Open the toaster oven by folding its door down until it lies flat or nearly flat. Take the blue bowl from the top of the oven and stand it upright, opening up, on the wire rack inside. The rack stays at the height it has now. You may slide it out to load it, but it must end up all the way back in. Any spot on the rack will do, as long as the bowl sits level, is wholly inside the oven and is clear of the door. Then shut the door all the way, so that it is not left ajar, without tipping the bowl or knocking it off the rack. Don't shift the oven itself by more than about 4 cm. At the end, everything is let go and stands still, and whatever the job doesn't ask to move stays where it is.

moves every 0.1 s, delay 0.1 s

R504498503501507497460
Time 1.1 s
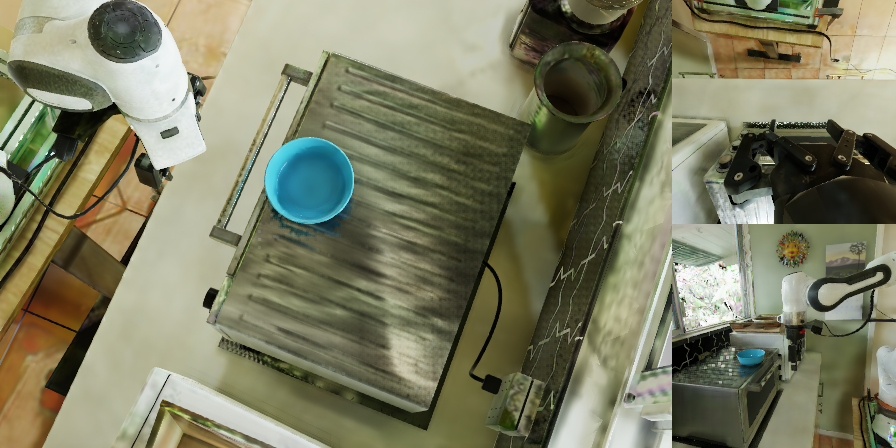C577 R447785337498600499537502593089e330705353

R509496507502514494460
R513494510503521491460
R514493512504524490460
R513493512504526489466
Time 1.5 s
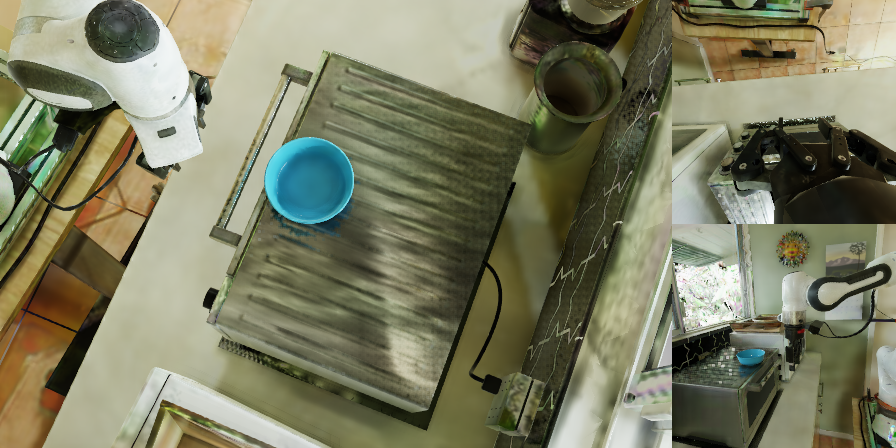C577 R451784339503600501550498586056e329705353

R512493511504527489476
R512493510504527488486
R511493510504527488500
R511493509504527488500
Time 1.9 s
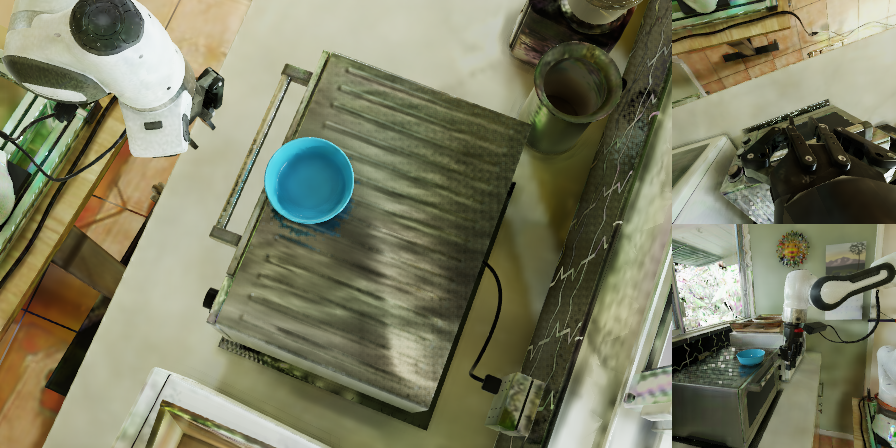C577 R455782343513599503569489571032e327706355

R510493509504527489500
R510493509503527489500
R511493509503528489500
R511493509504528489500
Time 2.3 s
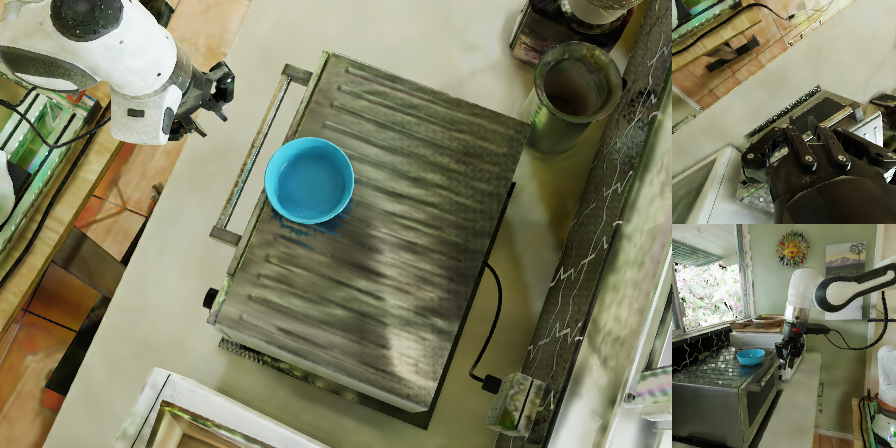C577 R459780346523597502583479551032e325707358

R511493508504528488500
R511493507504527488500
R511493507504527488500
R511493507504527489500
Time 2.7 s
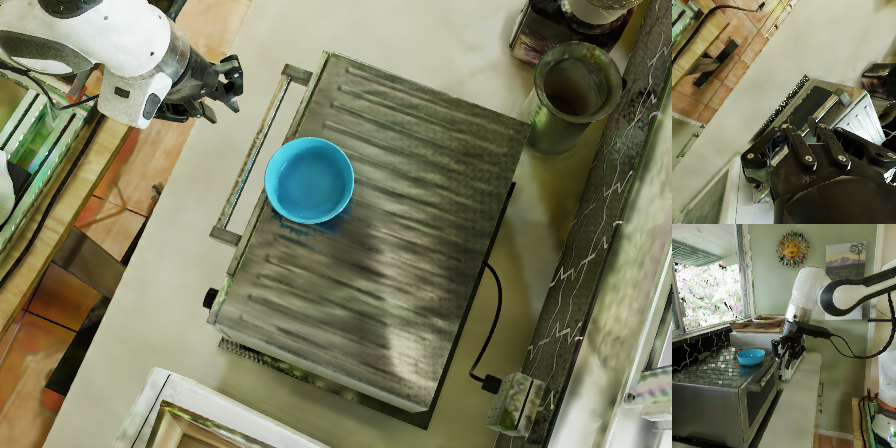C577 R464778350533594499591469528032e323709363

R511493507504527489500
R511493507504528489500
R511492506504528488500
R507494503502520491500
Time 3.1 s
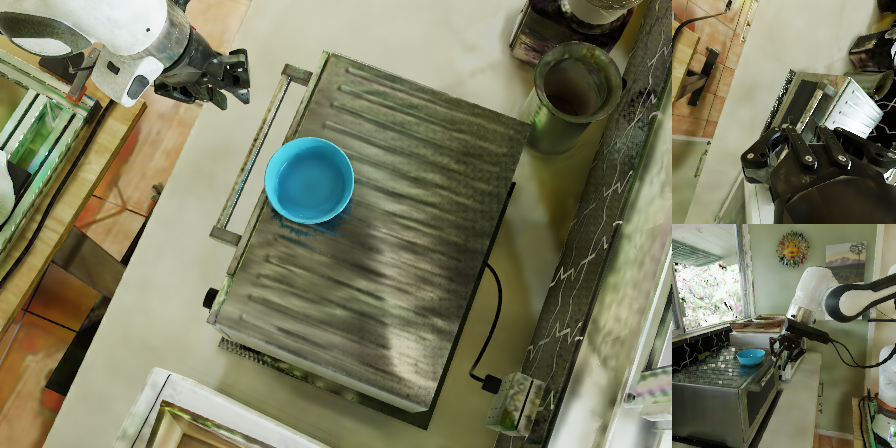C577 R468776353541591493591459503032e322710368

R506495502502518492500
R506495501502517492500
R507495501503518492500
R505496500502514494500
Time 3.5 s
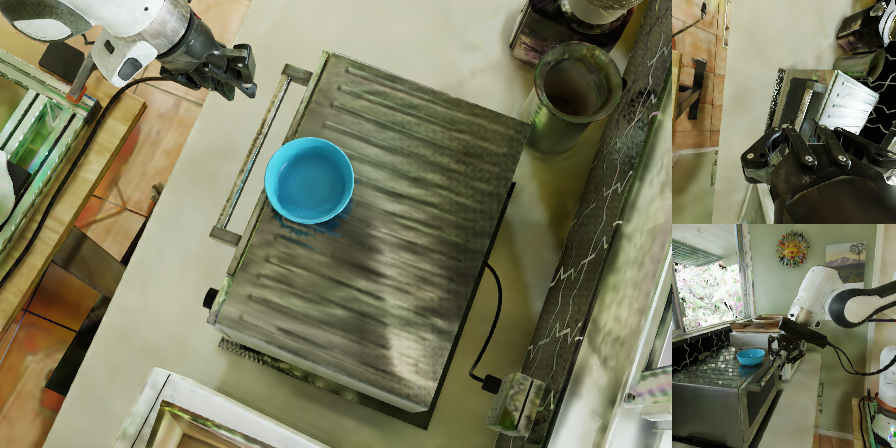C577 R470775355545589488588454488032e321712372

R505496501502513494500
R506495501502513493500
R508494503502515493500
R507495502502514493500
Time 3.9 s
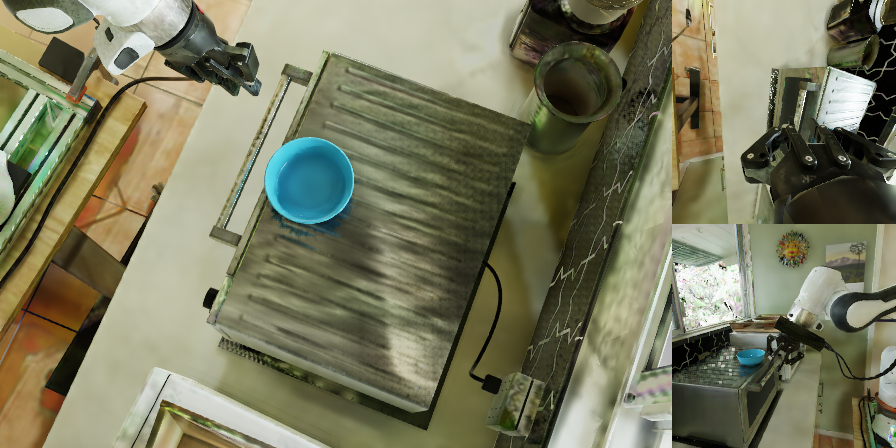C577 R471774356547587484583450476032e321714376

R505495501501510495500
R504494500501507496500
R503495499501504497500
R503495499501503497500
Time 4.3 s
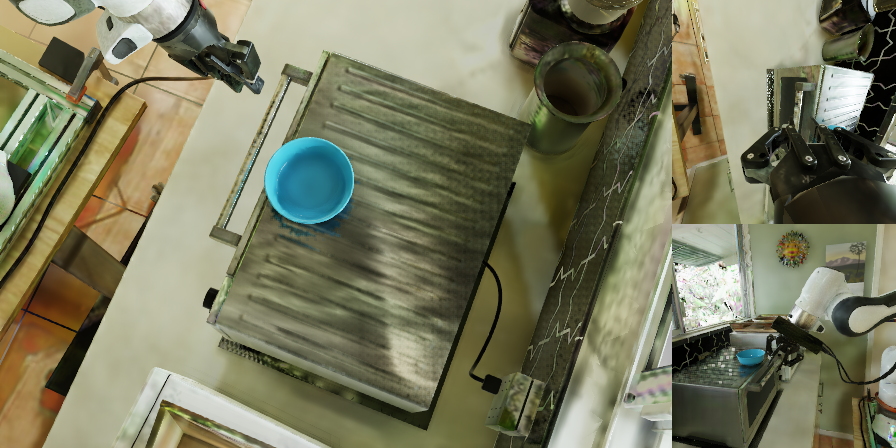C577 R472774356548586481581448472032e321715378

R503496500501502498500
R503497500
R502498500
R502498501
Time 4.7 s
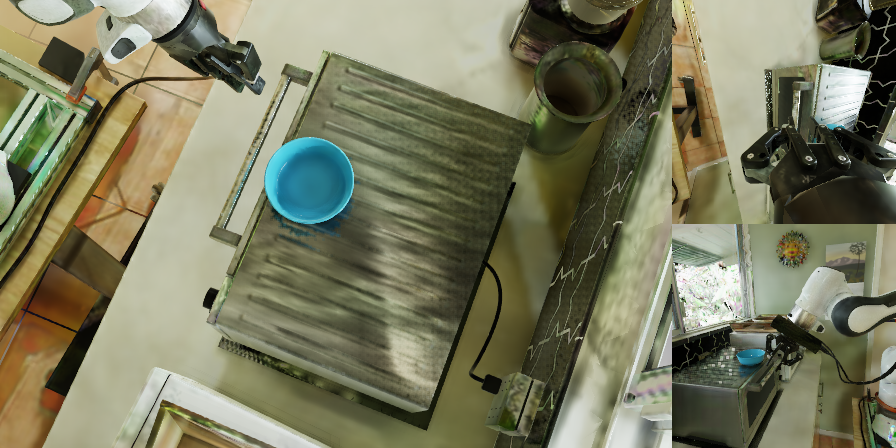C577 R472774356549585481579447470032e321715379

R501498501
hold
hold
hold
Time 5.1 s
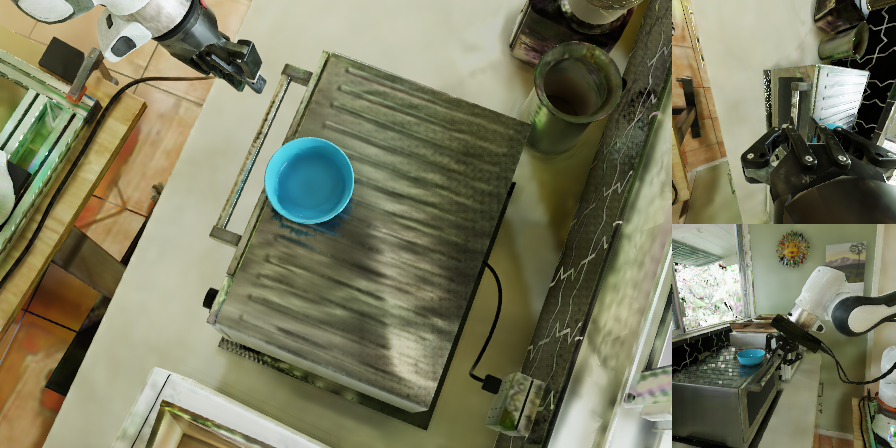C577 R473773356550585481579447470032e322715380

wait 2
R506511498
R511521496
R517530495
R519536493
R518535493
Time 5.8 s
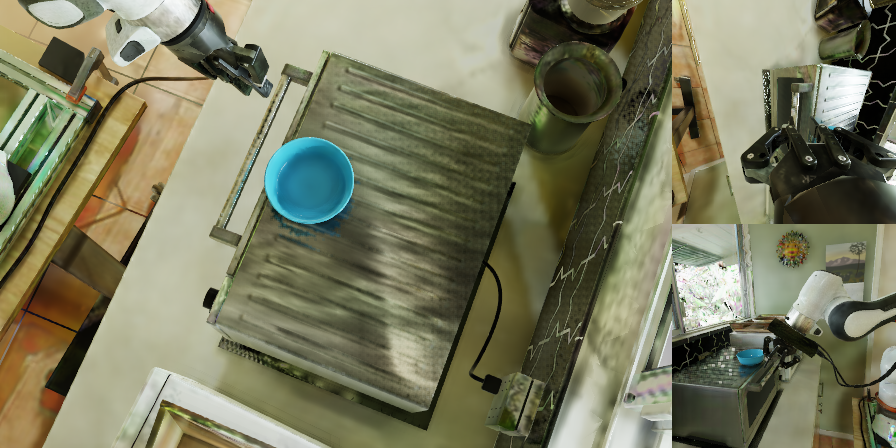C577 R476778355549585480579447470032e326714379

R515531494
R513527495
R512525496
R508518497
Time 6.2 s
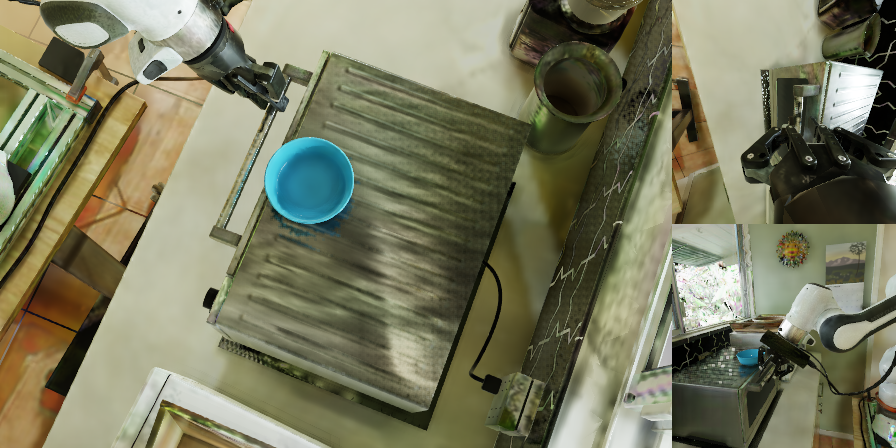C577 R481786354549585482579447469032e332712378

R505513497
R502508498499499500468
R500505498498499500468
R500504498498499500472
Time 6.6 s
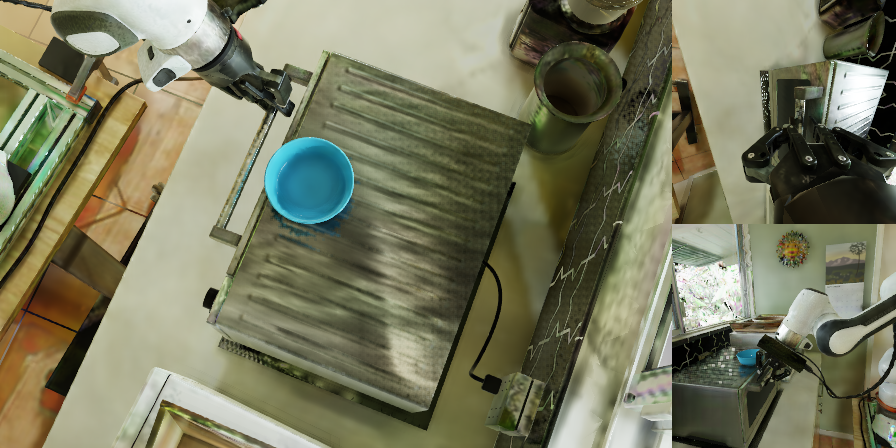C577 R481789354548586482580449469018e334712377

R502501497498500499482
R503500496498500499484
R503500497498500499484
R503500497498500499484
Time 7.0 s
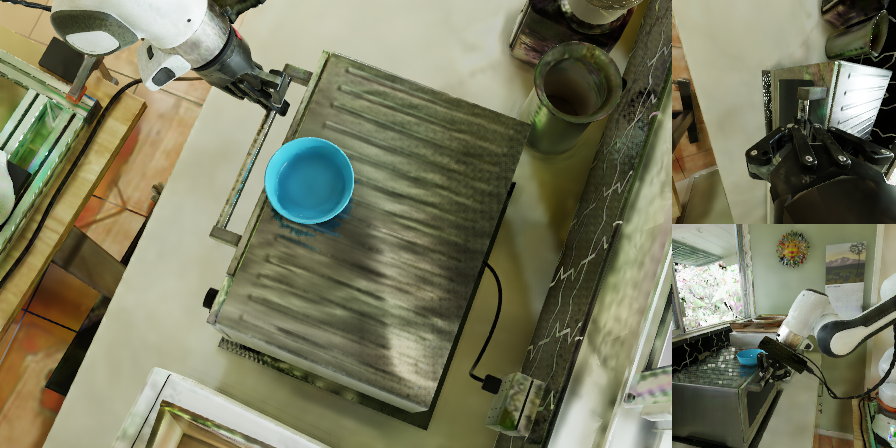C577 R481789354548586482580448469016e334712377

R503500497
R503500497
R503500497
R503500497
R493503500497500497490
R484505504495501496490
R471511509493502494490
R459517513491503493490
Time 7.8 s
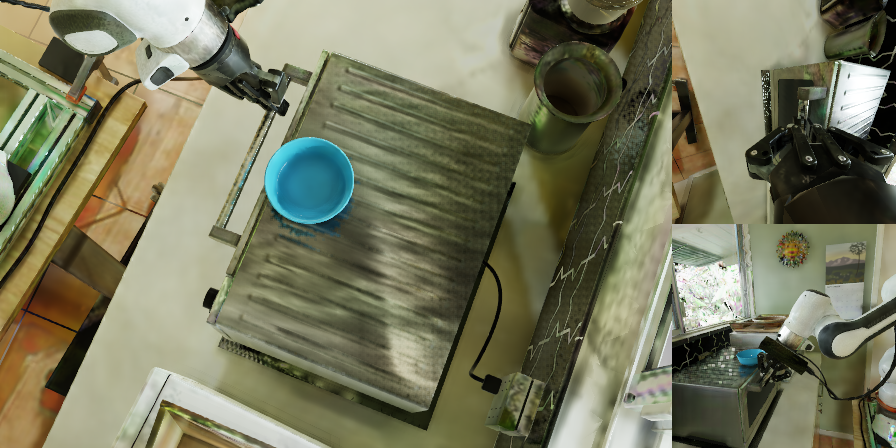C577 R480789354551584480578446469016e331713379

R459517513492502495490
R453524515492503496490
R451529516493503496490
R457527514494503497490
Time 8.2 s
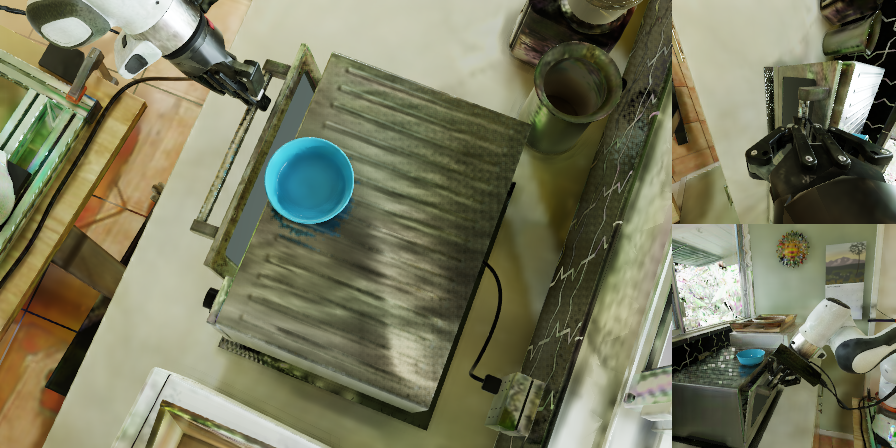C577 R472792357556578473573438471016e322719385

R456533514494503497490
R456538514494503496490
R462535512495502497490
R461540511494503497514
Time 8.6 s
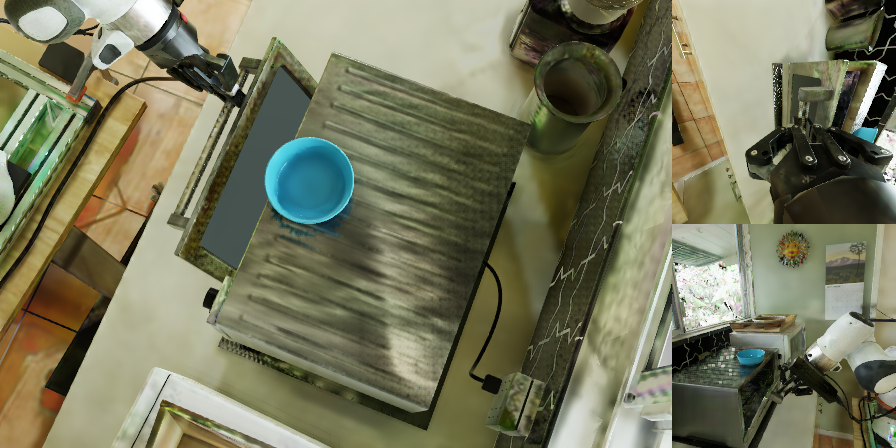C577 R463799360559573466569433473016e312726390

R461543509494504497508
R467538507495503498508
R469535505495503497500
R471532504495503497500
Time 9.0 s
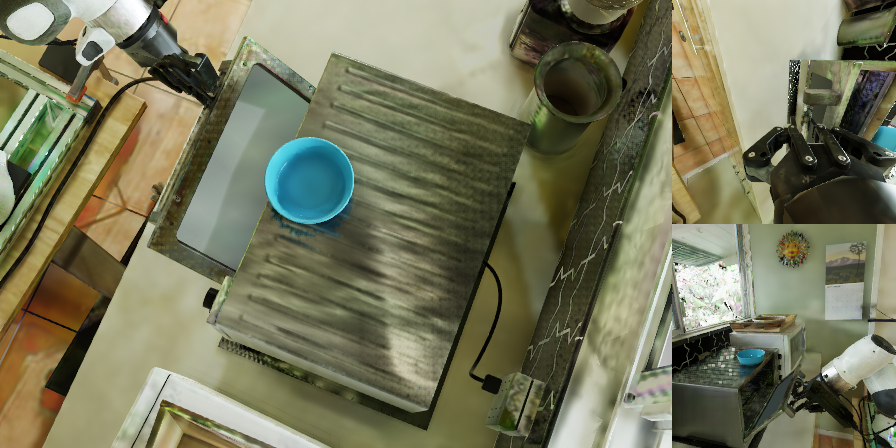C577 R453813364558571459567430475024e305734394

R476525503496503497500
R477528503496503498500
R478531502496503498500
R482525501497503499500e486521507
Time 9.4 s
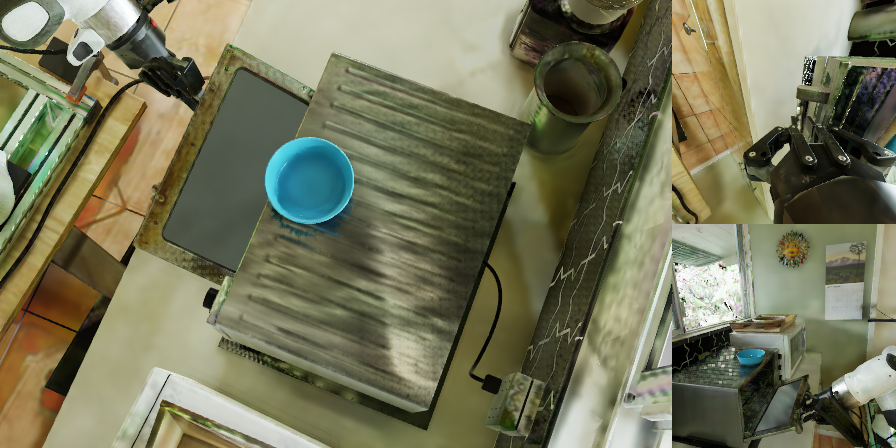C577 R448821366557569456566429475024e302739396

R485528500497503499500e491521511
R489530499497503499500
R484526501497503499500
R480521504497502499500
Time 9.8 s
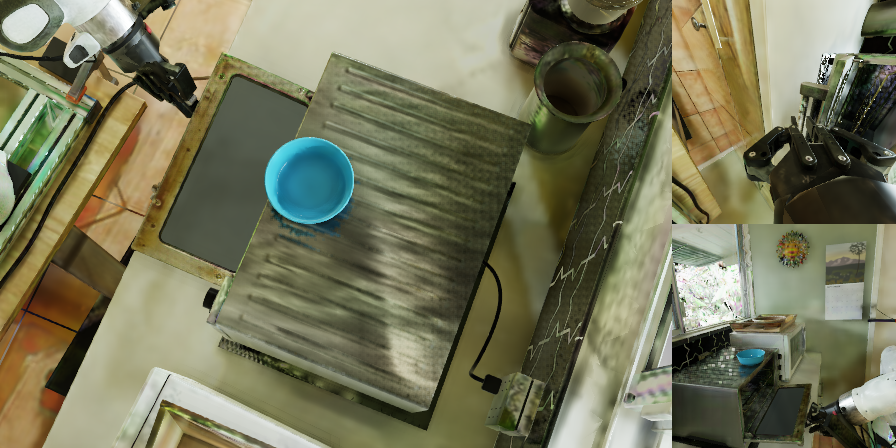C577 R443831367555569452566429475024e300743398

R482495505499500498507
R483473503501498497507
R489447498503496496505
R495430494505494496500e454510463
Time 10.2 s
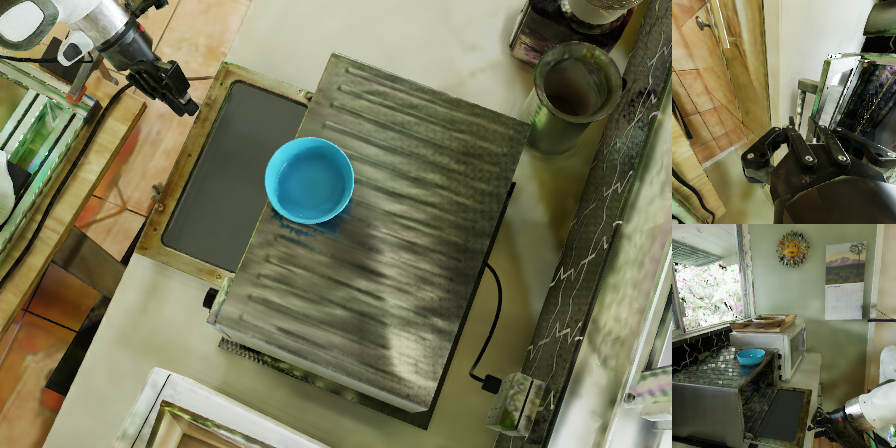C577 R441828370558567453564427474031e295745395

R509427484505492497500e475500474
R522431476504491497500
R531453471503493498500
R537472470502494499500
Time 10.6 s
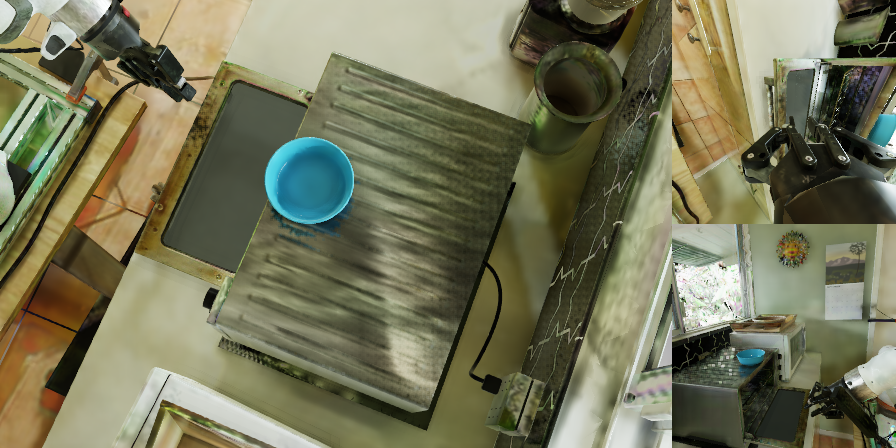C577 R446807365565566461561425475031e291743390

R541488471502494500500
R534498480503495501500
R537502483504495502500
R539502485504494502500
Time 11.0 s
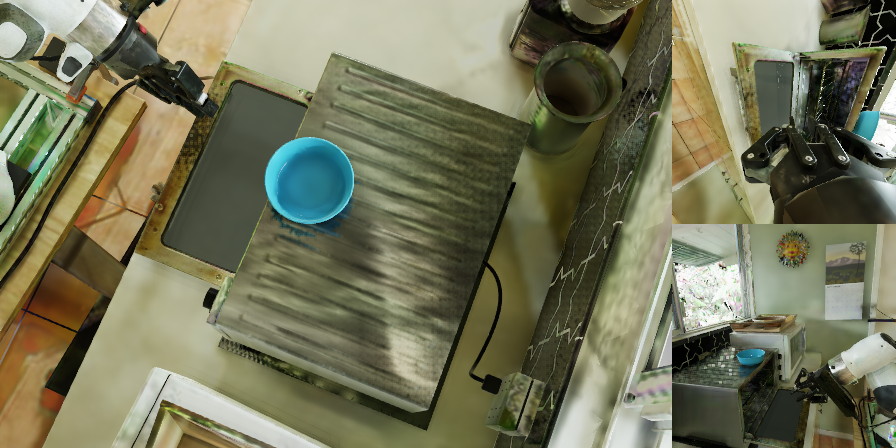C577 R456802356567564462559423476031e303735393

R543501484504494501500
R537502486504494502500
R537503486504494502500
R535502488503494502500e554465478
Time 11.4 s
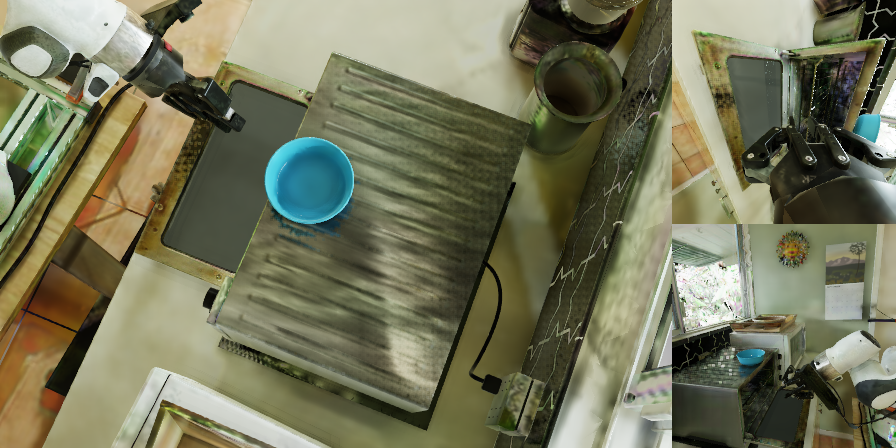C577 R466802350569563466559423476031e318725392

R533502489503494501500e550470477
R530502491502494501500
R526503494502495501500
R518503498501496501500
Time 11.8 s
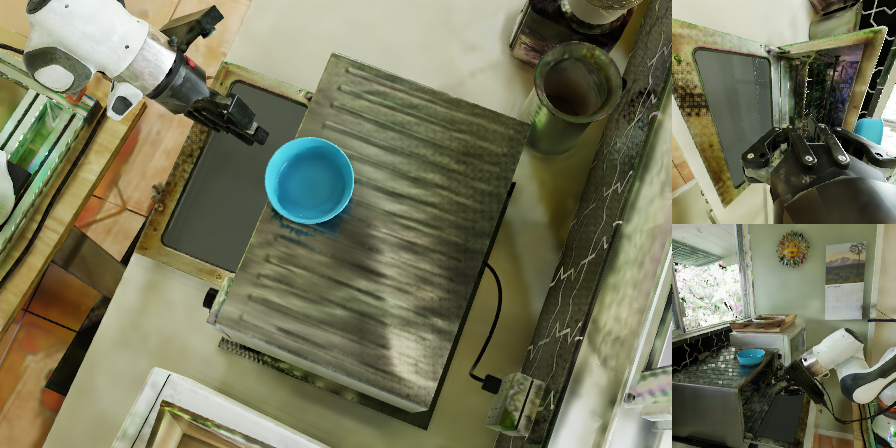C577 R474801346570564469559423476031e330719388

R515503500501496501500
R513502500501496501500
R512501500500496501500
R512501499500496501500
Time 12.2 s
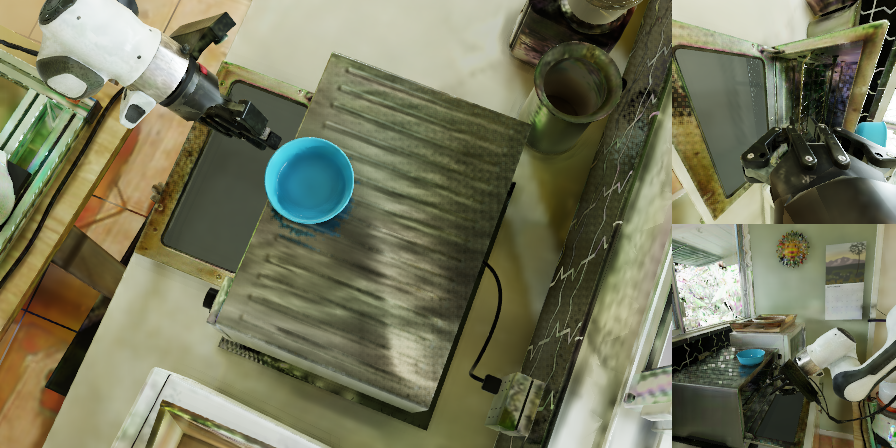C577 R478801345571564470559423475031e335716385

R512501498500496501500
R512502498499496501500
R510502499499496501500
R508502501499496501500
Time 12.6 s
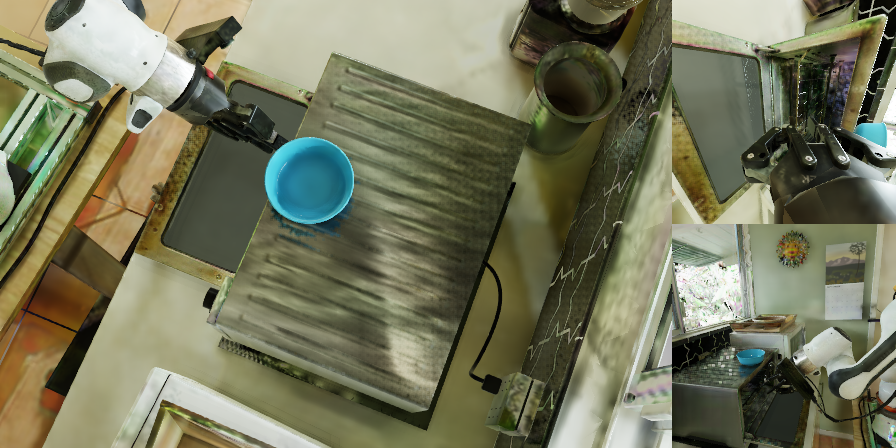C577 R480801343571564471559423475031e338715383

R505502502499497501500
R504502503499497501500
R503502503498497501500
R502502503498497501500
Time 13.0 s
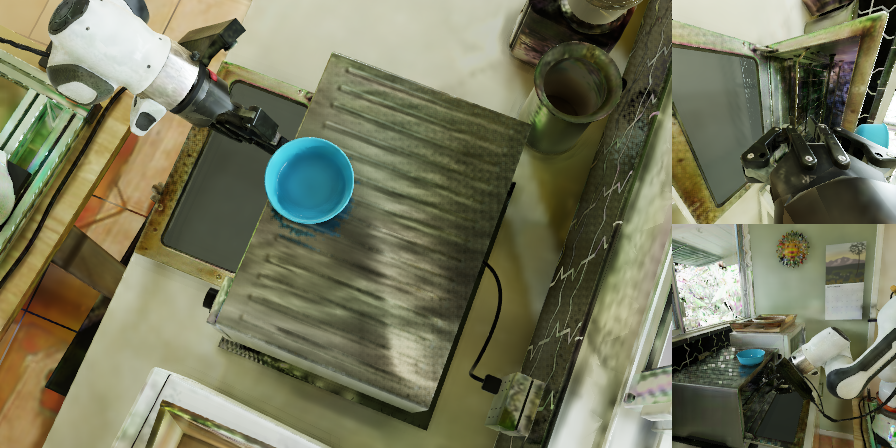C577 R481801343572564472559423475031e340714383

R502502502499497501500
R501501501
hold
hold
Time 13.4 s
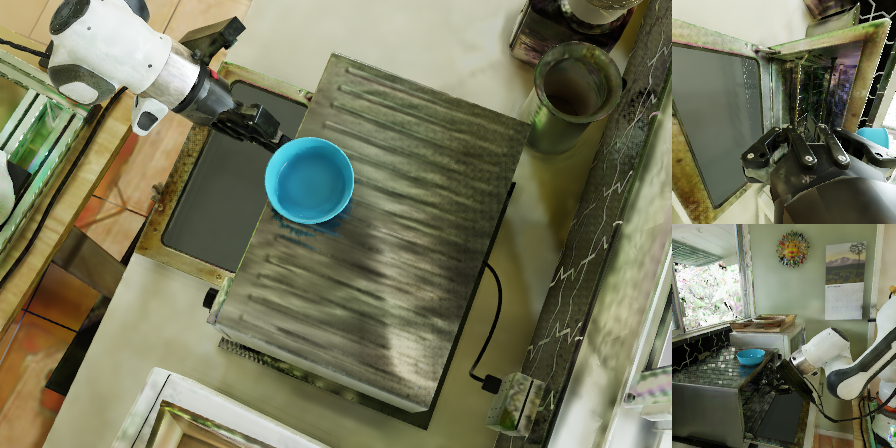C577 R482802344572564473560423477031e340714382

hold
hold
hold
hold
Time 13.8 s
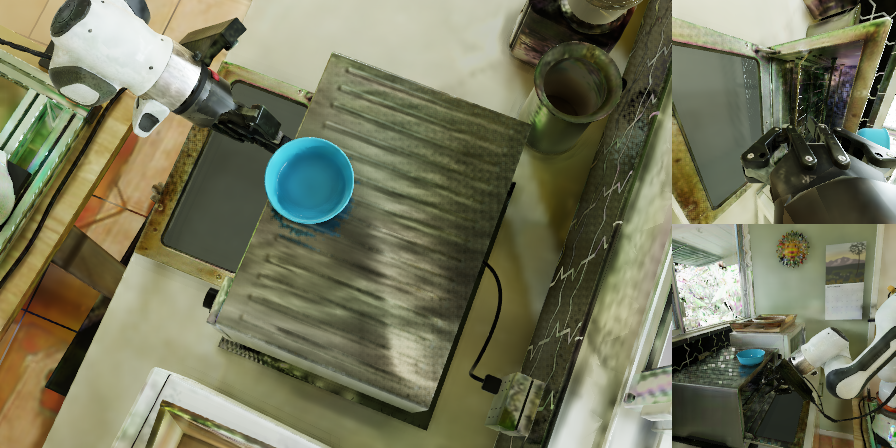C577 R482802343572564473560423477031e341713381

hold
hold
hold
hold
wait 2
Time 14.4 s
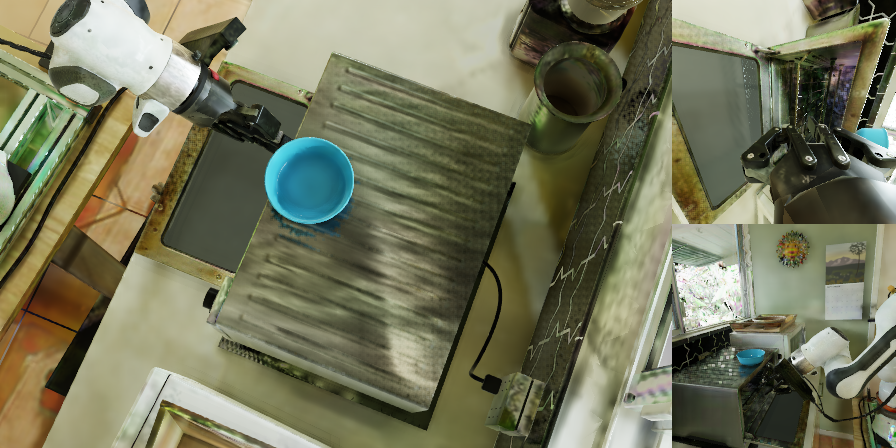C577 R482801344572564473560423477031e341713381

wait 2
R507508496
R514515493
R520519491
R524519491
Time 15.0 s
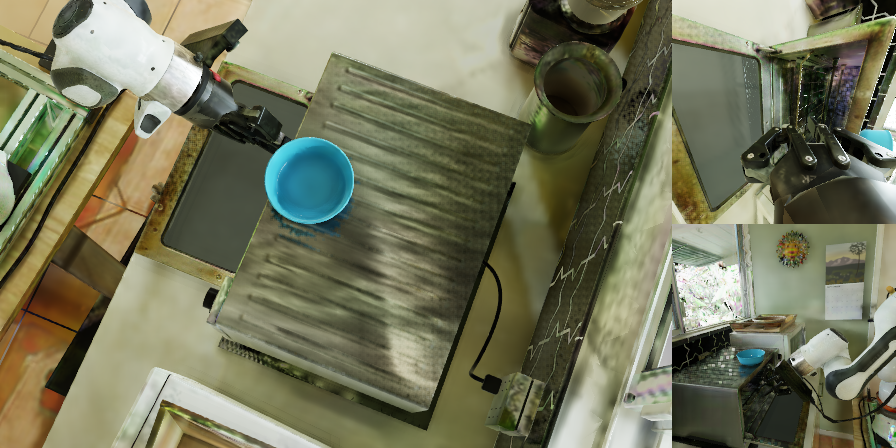C577 R483804343571564472561423479031e344713381

R525517493
R524515495
R518510498
R513505500503501499500
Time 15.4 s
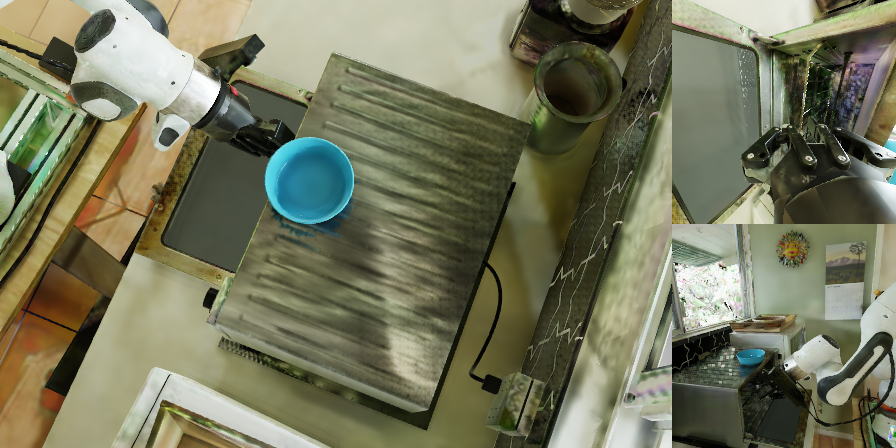C577 R488809340571565472561424479031e353713379

R509501502502501498469
R506500503502501498469
R505501503502501499473
R504501502502501499483
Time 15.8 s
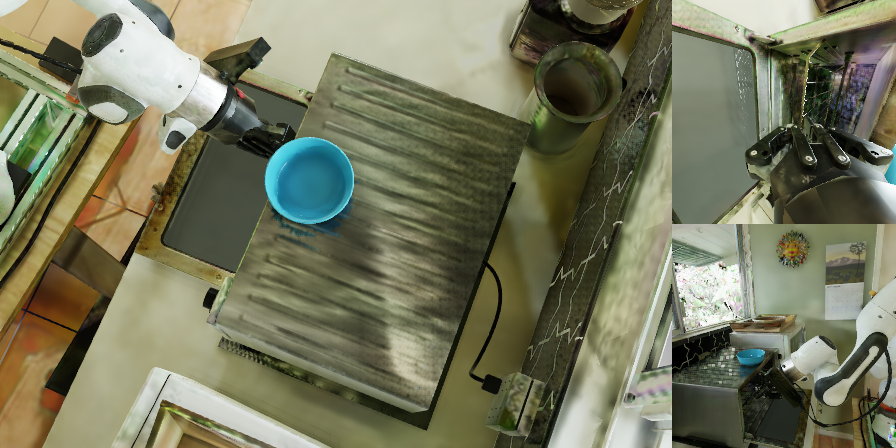C577 R490809340571565473561424479008e355713378

R504501501501501499493
R504500501
R504500501
R504500501
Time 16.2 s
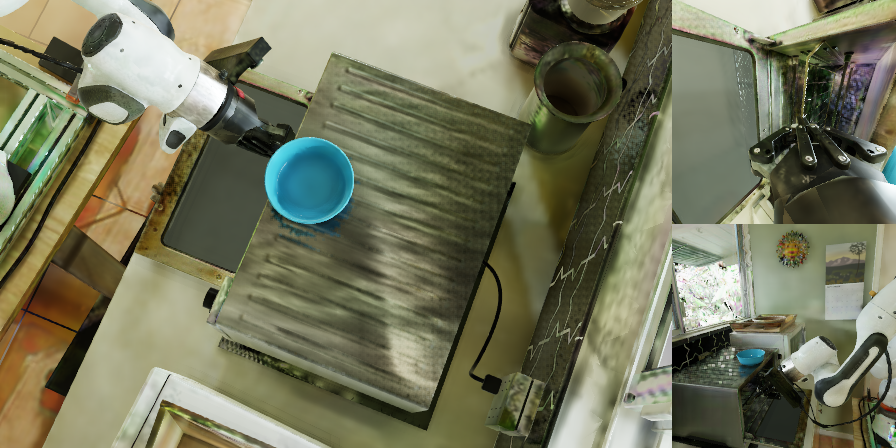C577 R490809340571564473560423478005e355713378

R504500501
R504500501
R504500501
R504500501
R494500504
R485500508
R471500514501501501496
R458500519
R459500518
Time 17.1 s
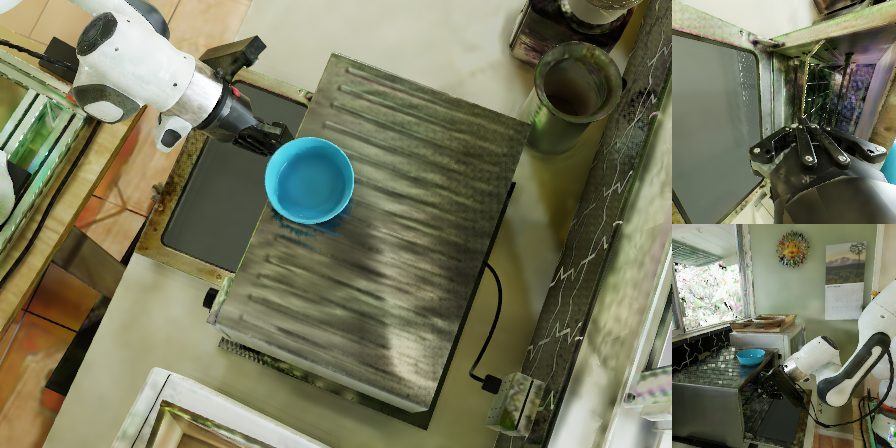C577 R486809342571565473561424477004e351713379

R455500520
R452500521500501502496
R456500519
R453500520
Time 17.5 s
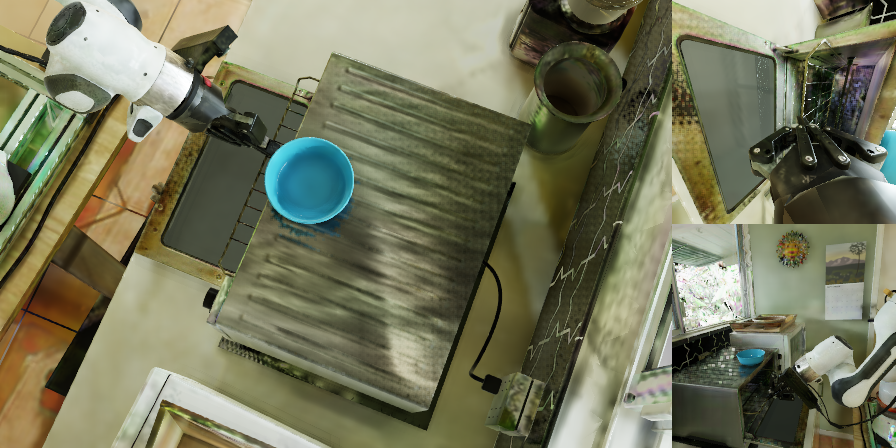C577 R475809346571565474561424477004e339713381

R450500521
R457500518
R460500517
R463500516500501502496
